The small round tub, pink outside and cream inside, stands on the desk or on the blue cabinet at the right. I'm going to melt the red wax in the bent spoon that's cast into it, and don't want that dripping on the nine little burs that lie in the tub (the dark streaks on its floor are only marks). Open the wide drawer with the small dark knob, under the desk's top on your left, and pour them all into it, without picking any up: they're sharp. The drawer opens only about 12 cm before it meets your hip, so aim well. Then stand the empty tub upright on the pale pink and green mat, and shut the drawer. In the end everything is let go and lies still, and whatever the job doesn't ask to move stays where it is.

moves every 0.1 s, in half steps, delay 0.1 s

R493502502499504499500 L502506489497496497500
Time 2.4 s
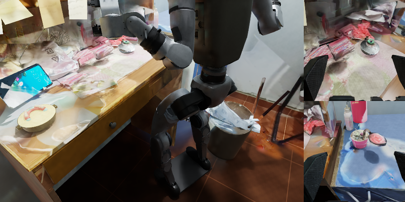C539 R578549493417524550552505585083e609554430 L469552412479529594597497522082e519558368

R489506503497506497500 L503512479494494497500
R483508504497508497500 L504516469491490495500
R482508505497508497500 L503514467491490498500e528476469
R482508505497510494500 L503514467490490496500e531472466
R482508505497510494500 L506510473494492497500
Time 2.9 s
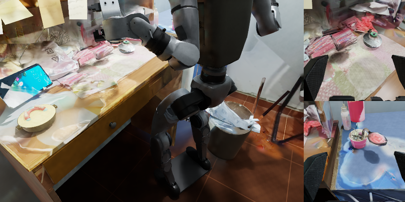C539 R575550494420526554557506582083e608555430 L470555406474535590595495529082e523556365

R482508505496510496500 L503510476494494497500
R482508505496508496500 L504512471493492496500
R483508504496508496500e501498499 L504514466493490496500e527472476
R483508504497508494500e501498499 L504514463490490496500e528470475
R483506501497506497500 L504510474494492497500
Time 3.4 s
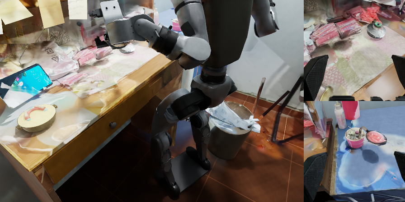C539 R572552495426530560564506577083e606556430 L471559400470542586593493535082e528552361

R482506502497506497500 L502508477496492499500
R480506504497508497500 L504512471493492496500
R479508502496508496500 L504514466491490495500e520474483
R480510501496508496500e499500504 L502516462490488496500e520472483
R480510501496508496500e502500504 L504514466493490496500
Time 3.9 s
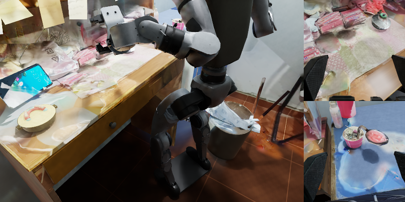C539 R569553497431534564569506572083e606556431 L472562394467547582591492542082e532548359

R477508501497506497500 L504512469493490496500
R480506501497506497500 L503510470493492496500
R479502500498504496500 L503512467490490496500
R474502498498504496500 L504514463490490496500
R472500499500504497500 L505514462489490498500
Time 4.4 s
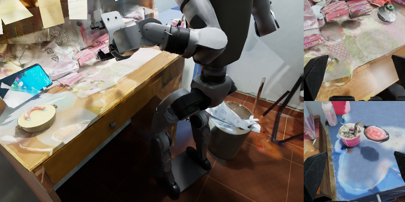C539 R566556498437538568575506566083e608555432 L473565389464551578588491547082e535545358

R470500497499504499500 L504514460489490498500e517476491
R472500499499504499500 L504514460488488495500e515474489
R473500497499504499500 L504514463491488495500
R476500497500504497500e509492514 L503510470493492496500
R476500497500504497500 L504510466491492498500
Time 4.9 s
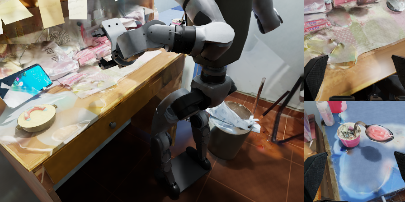C539 R562557499443542570579506561083e610553435 L474568383461557572584490553082e537542357

R474500498501504499500 L505512462490490496500
R474502498500504497500 L507514460487488496500
R474502498498506496500 L507514460488488495500
R474502498498506496500 L505514459488488495500
R476504497498504496500e491504524 L506514457488490495500
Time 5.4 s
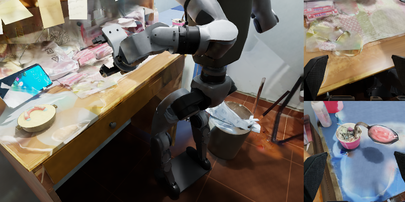C539 R558558500448544574583506555083e609554440 L475571377459562567580490559082e539541357

R480506495498504496500e498500517 L505512462488490495500
R480504498499504499500 L507512463487490496500
R479504502497506500500 L507512460487490496500e508482494
R480506504497508497500 L506514457488488495500e508480494
R480510501496508496500 L505512459488488495500
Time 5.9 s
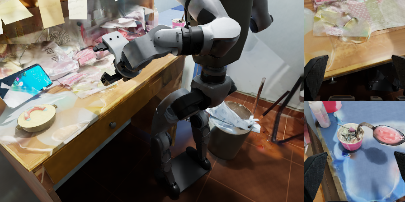C539 R554559501453546576586504551083e606556445 L476575370457568559576491565082e540540356

R482510499496508496500 L505512462490490496500
R482510502494508497500 L506512457488490495500
R483508501494506497500 L507510460487490496500
R483510501496506496500 L507508460487490496500
R482510499496508496500 L507510460487490496500
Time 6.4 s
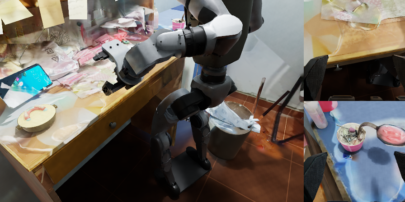C539 R551561502460549577589503545083e600558449 L477578365456572554572492569082e540539356

R479508502496508496500 L508512456488488495500
R479508502496508496500e478504518 L509512454488488495500
R480508501497506497500e481502515 L508510453488488495500
R480508501496506499500 L508508456487490496500
R483504504499506499500 L507508460487490496500
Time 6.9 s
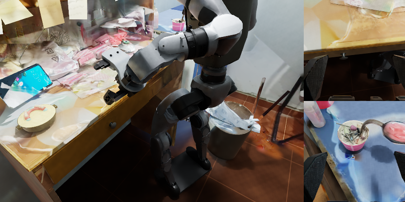C539 R548563502466553578592502539083e595560453 L478582359456576547566493575082e540539356

R489502503 L504502469489494498500
R489502503499504499500 L505502467490494496500
R487500505500506500500 L505502467490494496500
R485500502500506500500 L507502466490492496500
R487500502 L507502469490492499500
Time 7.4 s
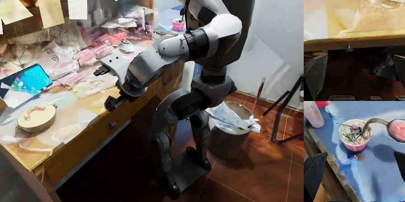C539 R546564503470555578594501535083e592561454 L479584355456579542563494577082e539539355

R489498503501504499500 L506502470490494499500
R489498503 L506500470491494498500
R487498502500504500500 L504500471491494498500
R489496503 L503498473491494498500
R489496503500502500500 L504498474491494498500
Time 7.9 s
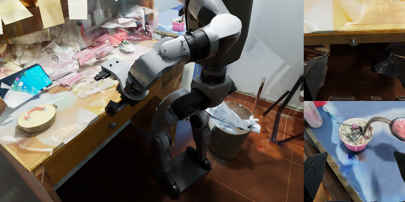C539 R544565503473556579595500532083e589561454 L479586352456581539561496579082e539539355

R489496503 L504498474491494498500
R487498502500502500500 L504500474493494499500
R489498501 L506500473493494499500
R489496501500502500500 L504498474493496499500
R489496503501504501500 L503498476493496499500
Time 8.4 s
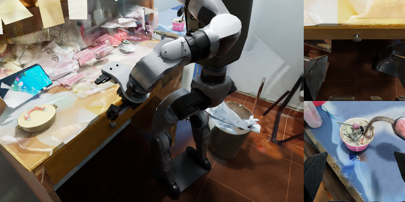C539 R543566504476557579596499529083e586561455 L480587350456582536559496581082e539539355

R486496501 L503498476493496499500
R487496502501502501500 L503498476493496499500
R487494502 L502498477493496499500
R490494502 L501496482493496499500
R493494502 L501494484494498500500
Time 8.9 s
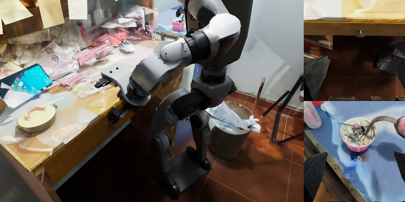C539 R542566504478558579596500528083e585562455 L480588347457584534557497582082e539538355

R493492502 L501492487
R492492500 L501492487
R494494500 L501492487
R497496500 L501492487
L501494490
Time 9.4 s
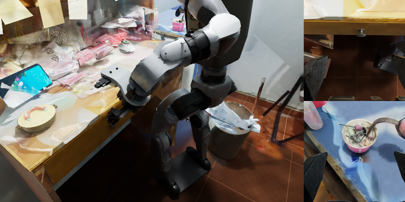C539 R541565504477557579596500528083e584562455 L480587347457584532557498582082e539538355

L501496493
hold
hold
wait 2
R499508504 L496510504500500500490
R498518511 L492522509500500500490
